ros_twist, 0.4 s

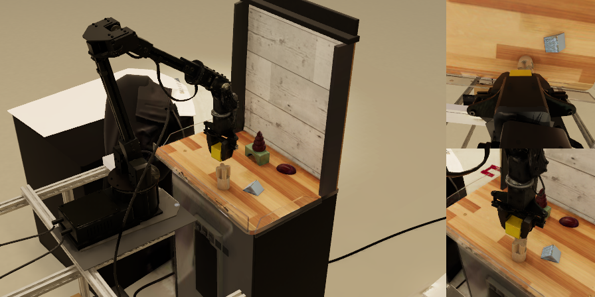R 211 -4 93, 1 1 -100, 13 -99 -1, 29. Camera -432 -883 775, 51 68 -53, 80 -60 0

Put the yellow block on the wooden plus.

twist: {linear: {x: 0.003, y: -0.020, z: -0.014}, angular: {x: -0.02, y: -0.02, z: 0.05}}
gripper: {position: 0.000}
